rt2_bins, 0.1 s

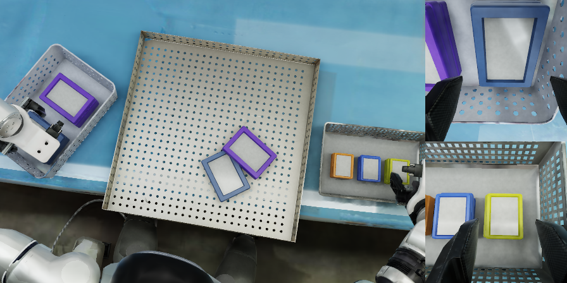R 333 -387 63, 61 12 -79, 17 -99 -2, 51. L 227 372 81, 5 13 -99, -93 38 0, 78. Camera 135 -35 966, 19 5 -98, 25 -97 0

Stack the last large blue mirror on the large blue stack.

0 128 128 129 128 128 128 102 128 128 128 128 128 128 21
